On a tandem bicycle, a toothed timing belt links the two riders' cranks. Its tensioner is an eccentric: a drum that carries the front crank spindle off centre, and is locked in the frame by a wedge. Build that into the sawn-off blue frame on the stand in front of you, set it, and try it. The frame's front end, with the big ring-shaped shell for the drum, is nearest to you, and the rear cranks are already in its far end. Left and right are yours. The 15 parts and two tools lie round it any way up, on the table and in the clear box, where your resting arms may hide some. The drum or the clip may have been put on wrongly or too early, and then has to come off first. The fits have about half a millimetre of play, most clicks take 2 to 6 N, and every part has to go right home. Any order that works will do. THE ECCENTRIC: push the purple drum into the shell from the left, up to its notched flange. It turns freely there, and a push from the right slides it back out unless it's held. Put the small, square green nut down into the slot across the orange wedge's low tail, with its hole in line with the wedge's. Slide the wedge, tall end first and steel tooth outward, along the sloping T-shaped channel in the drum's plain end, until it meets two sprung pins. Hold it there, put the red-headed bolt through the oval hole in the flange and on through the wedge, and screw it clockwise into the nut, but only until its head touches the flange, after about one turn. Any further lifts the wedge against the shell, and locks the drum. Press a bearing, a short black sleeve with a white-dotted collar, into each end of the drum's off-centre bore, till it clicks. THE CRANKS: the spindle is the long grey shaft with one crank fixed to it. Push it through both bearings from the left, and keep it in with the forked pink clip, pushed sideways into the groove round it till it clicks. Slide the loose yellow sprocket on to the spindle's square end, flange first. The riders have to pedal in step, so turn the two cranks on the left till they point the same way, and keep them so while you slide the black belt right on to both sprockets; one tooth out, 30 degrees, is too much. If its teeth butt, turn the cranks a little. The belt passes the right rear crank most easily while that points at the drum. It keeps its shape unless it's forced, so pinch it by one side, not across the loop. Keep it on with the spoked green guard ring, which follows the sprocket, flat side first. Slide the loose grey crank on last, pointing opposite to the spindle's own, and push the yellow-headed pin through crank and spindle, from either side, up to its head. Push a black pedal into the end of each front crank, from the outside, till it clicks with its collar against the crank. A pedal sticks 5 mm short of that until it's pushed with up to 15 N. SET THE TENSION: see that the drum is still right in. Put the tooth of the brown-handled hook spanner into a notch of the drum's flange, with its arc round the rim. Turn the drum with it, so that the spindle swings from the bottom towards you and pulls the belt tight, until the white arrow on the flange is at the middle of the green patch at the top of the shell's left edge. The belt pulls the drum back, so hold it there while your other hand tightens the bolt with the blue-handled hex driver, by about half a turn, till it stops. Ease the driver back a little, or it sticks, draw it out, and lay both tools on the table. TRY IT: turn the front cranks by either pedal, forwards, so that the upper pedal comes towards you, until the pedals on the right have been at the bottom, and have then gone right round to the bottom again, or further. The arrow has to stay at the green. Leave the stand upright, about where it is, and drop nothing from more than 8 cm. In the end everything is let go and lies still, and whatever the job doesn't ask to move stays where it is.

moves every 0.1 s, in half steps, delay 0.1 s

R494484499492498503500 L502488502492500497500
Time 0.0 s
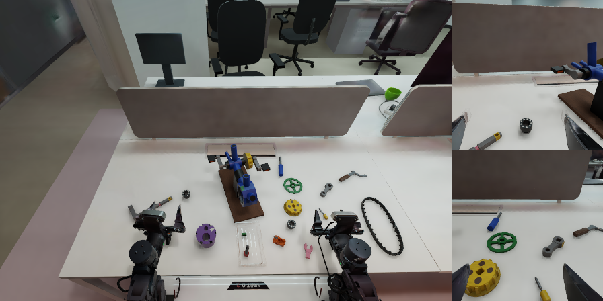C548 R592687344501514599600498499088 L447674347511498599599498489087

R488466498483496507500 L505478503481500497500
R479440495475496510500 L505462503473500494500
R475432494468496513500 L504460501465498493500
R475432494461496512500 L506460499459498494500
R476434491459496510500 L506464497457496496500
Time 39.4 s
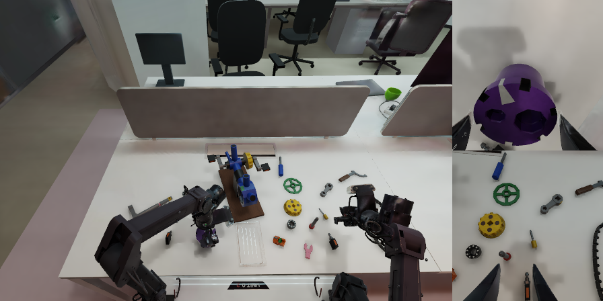C548 R598670337492571570599500511029 L479708329501600501531501405077

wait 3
L500474500
L500448500
L495444507505504493490
L492458513510510484490
L498484525513514476490
L509502535515516467490
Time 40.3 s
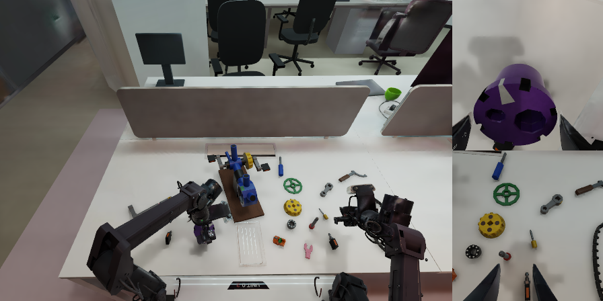C548 R598670337492571570599500511029 L478701331505600504529503404077

L523508549520516461490
L531504556524514458490
L533494562526514458490
L534488564526514458490
L530480564528512455490
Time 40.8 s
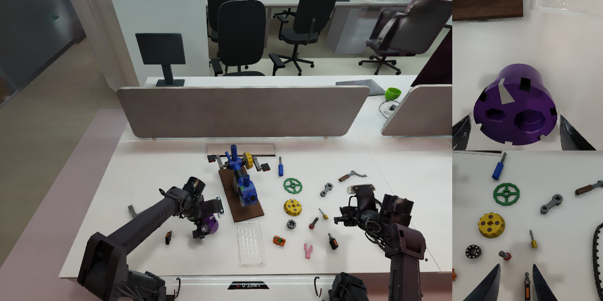C548 R598670337492571570599500511029 L480704341531594516523509403077

L529476562528512455490
L523468561530514457490
L521460562532514459490
L513456559534514459490
L508452555537516460490
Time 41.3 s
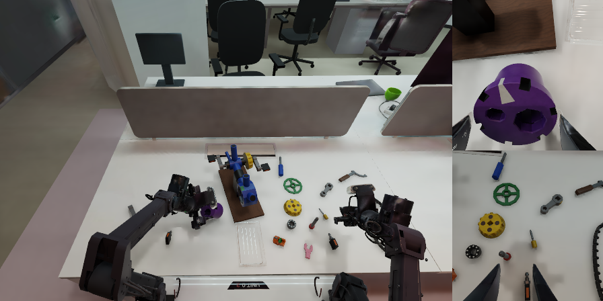C548 R598670337492571570599500511029 L481702353556577530522521405077

L503448550539518462490
L501444546539518464490
L494440539541518466490
L491440534544520467490
L486440526546520471490
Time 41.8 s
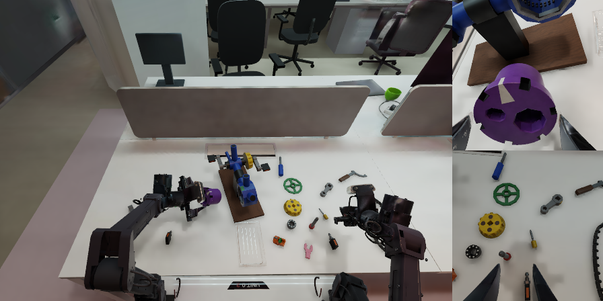C548 R598670337492571570599500511029 L478695363573554541522538410077

L485440520549520475490
L484440513549522477490
L483442507550522481490
L483450496550524485490
L485454492551524486490
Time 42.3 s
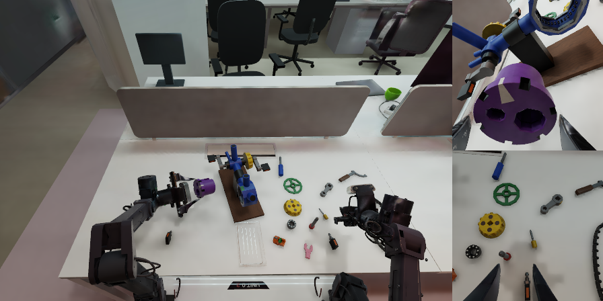C548 R598670337492571570599500511029 L471687368583530547522560423077

L490462485551524490490
L495468481552524494490
L506478475552526498490
L512486472551526501490
L532496467551526503490
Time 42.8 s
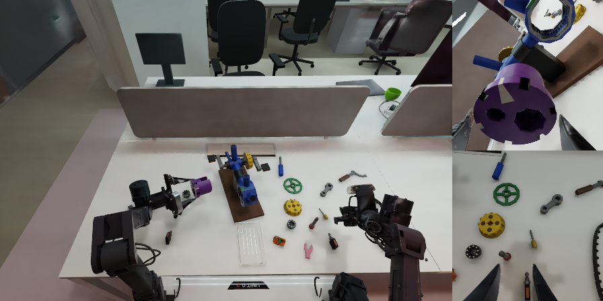C548 R598670337492571570599500511029 L469685365590512542516581444077

L545504465549526505490
L561504463543524504490
L569502463537520503490
L566500468531514502490
L558496479524508498490
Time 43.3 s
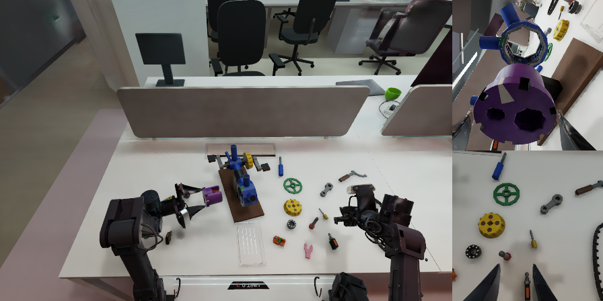C548 R598670337492571570599500511029 L481689357596503529507594467077

L547494487518504497490
L539490492514502496490
L528490496510502497490
L523490503508500499490
L519490507506498499490
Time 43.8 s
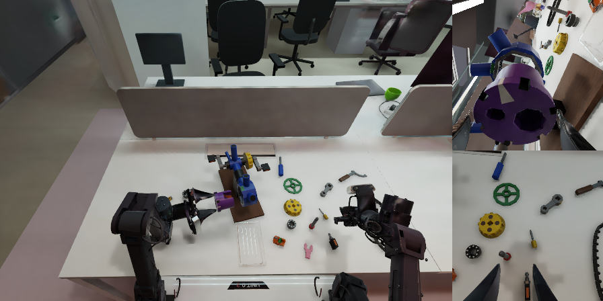C548 R598670337492571570599500511029 L491689353597500525507596474077

L518490510506498499490
L516490510508498499490
L516490510506500499490
L516492510506500499490
L516492510506498501490
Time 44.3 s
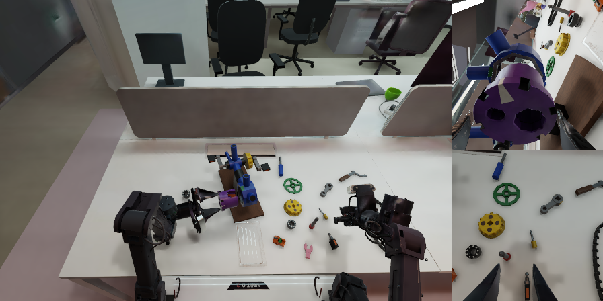C548 R598670337492571570599500511029 L495689354597499525507596474077

L509492507506498501490
L505490505506500499490
L501488504508500499490
L501486504508500499490
L500488502508500499490
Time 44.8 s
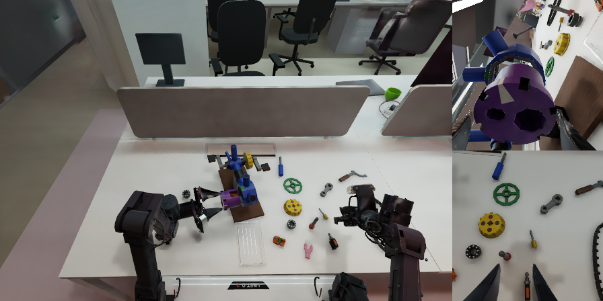C548 R598670337492571570599500511029 L497690355597500525507596473077

L500488502508500499490
L500490502506500499490
L500494502
L500496502
hold
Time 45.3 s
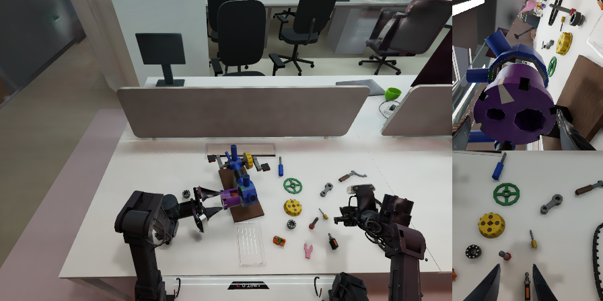C548 R598670337492571570599500511029 L497689355597499525507597476077

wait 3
L504500501
L507500503
L509500505502500500490
L509500505
L507502505
L507504505
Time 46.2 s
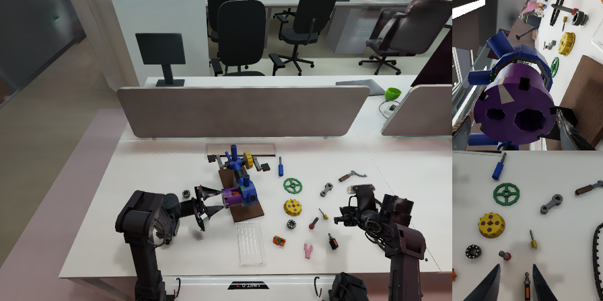C548 R598670337492571570599500511029 L498687356597498525508597477077

L507506503
L507506503
L509506505
L511506506
L509504505
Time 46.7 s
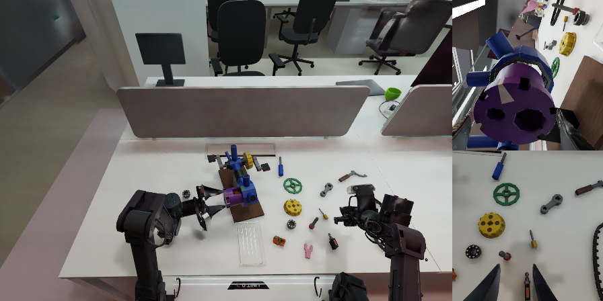C548 R598670337492571570599500511029 L500688356597498525508597477077

L505502503
hold
hold
hold
hold
L509500505
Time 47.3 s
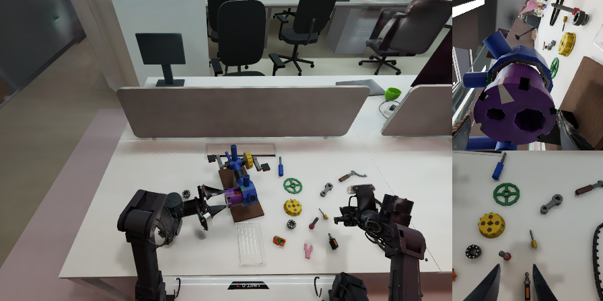C548 R598670337492571570599500511029 L500688356597499525507597477077

L515500506
L517500506
L511500504
L508500503
L511500504
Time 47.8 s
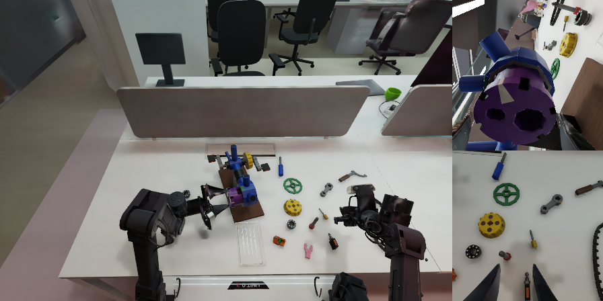C548 R598670337492571570599500511029 L504688357597499525507597477077

L513500504
L513500504
L508500503
hold
hold
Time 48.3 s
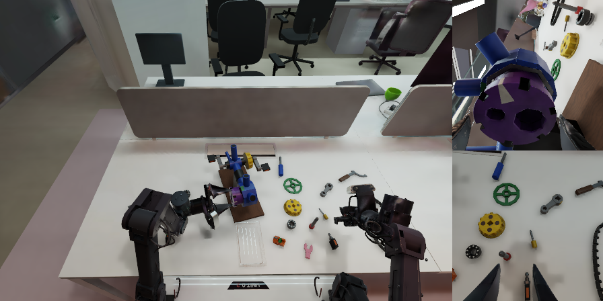C548 R598670337492571570599500511029 L506688358597499525507597477077

hold
L508500503
L517498504
L519498503
L517498504
L514498502
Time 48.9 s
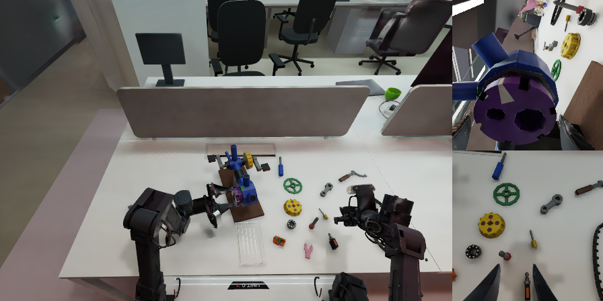C548 R598670337492571570599500511029 L509688358597499526507597476077

L514498502
L516498502
L512498502502502500490
L508498499
hold
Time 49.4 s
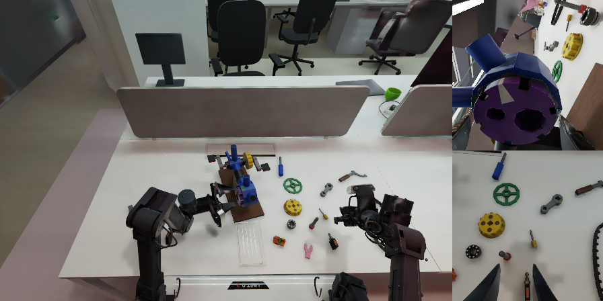C548 R598670337492571570599500511029 L512688359597499526507597477077

hold
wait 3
R487508492498492500514
R474516486496484499514
R458530478493472497509
R449538471492466497500
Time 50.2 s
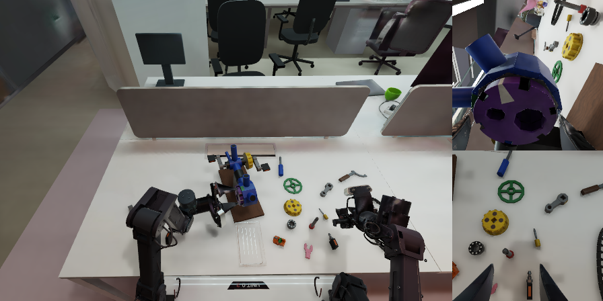C548 R595671336488572569599500517043 L512688359597499526507597477077

R445542468490462497500
R444542466490460497500
R446544465491460495500
R446546465492460497500
R450546465492460497500
